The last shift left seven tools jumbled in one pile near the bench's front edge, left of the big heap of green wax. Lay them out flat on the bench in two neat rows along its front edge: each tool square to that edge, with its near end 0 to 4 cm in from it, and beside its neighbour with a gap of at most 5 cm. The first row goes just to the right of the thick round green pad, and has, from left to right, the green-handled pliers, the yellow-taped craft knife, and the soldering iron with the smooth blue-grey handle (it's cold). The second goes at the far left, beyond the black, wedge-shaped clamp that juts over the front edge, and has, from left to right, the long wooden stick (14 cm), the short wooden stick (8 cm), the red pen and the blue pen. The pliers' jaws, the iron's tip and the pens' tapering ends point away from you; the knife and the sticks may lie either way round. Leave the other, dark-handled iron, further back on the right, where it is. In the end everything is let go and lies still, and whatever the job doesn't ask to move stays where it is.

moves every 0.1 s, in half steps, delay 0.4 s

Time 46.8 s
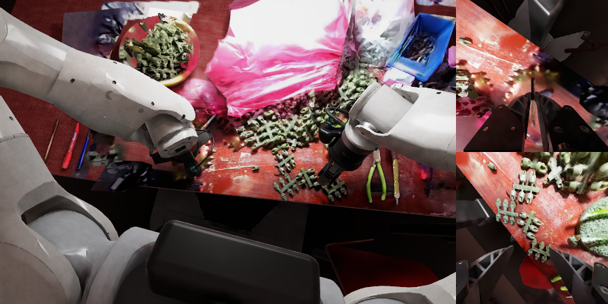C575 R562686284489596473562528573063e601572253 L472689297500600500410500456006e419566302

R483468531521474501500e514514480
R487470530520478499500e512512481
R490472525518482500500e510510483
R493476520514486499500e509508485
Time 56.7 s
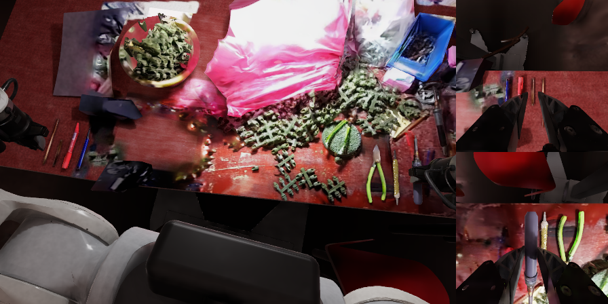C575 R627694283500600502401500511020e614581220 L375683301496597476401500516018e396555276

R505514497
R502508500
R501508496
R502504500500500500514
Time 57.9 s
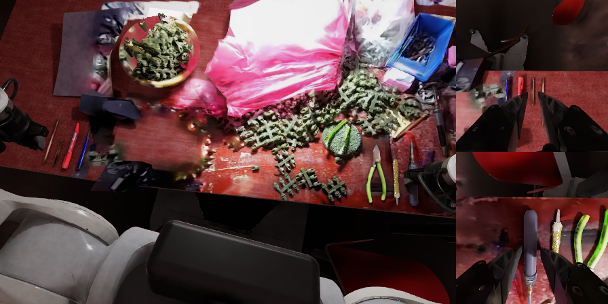C575 R627702282500600501401500511032e612579230 L375683301496597476401500516018e396555276

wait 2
R502490500
R502478500
R498454500
R497436503e495458479
R498430511e490450486
R502426516
R499446515
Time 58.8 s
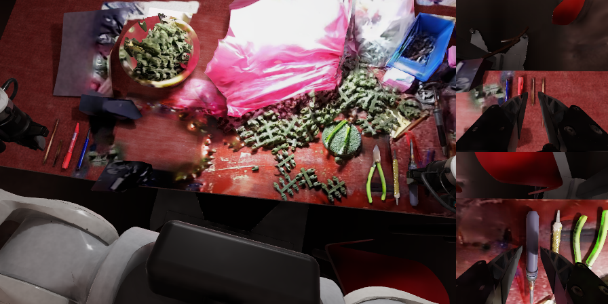C575 R628697280500600499401500511032e612576227 L375683301496597476401500516018e396555276

R498468511e486464512
R497486503e488472519
R500492502
hold
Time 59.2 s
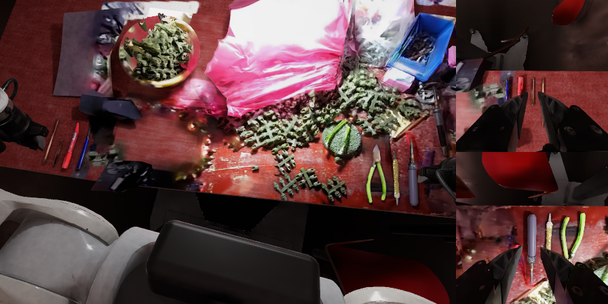C575 R628686282500600500401500511032e611570225 L375683301496597476401500516018e396555276

R496502499
R496502499
R496500499
hold
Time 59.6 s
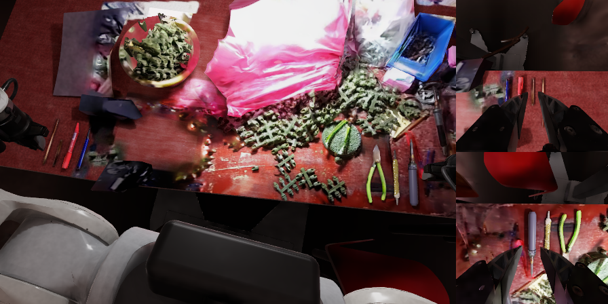C575 R628684282500600501401500511032e609566226 L375683301496597476401500516018e396555276

hold
hold
hold
hold
hold
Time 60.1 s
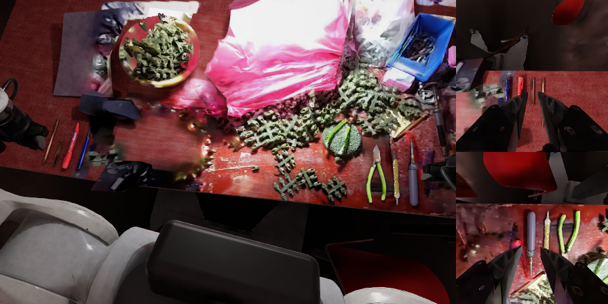C575 R628684282500600501401500511032e609566226 L375683301496597476401500516018e396555276

hold
hold
hold
hold
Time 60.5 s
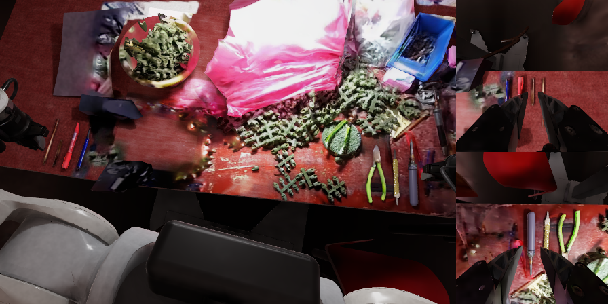C575 R628684282500600501401500511032e609566226 L375683301496597476401500516018e396555276

hold
hold
hold
hold
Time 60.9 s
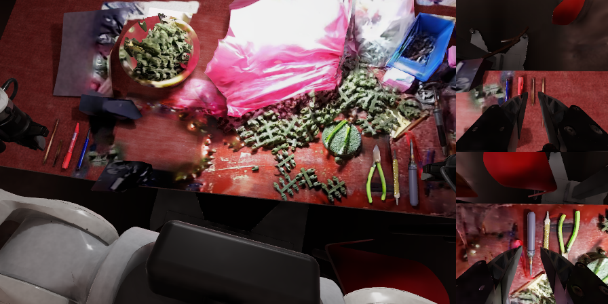C575 R628684282500600501401500511032e609566226 L375683301496597476401500516018e396555276

done
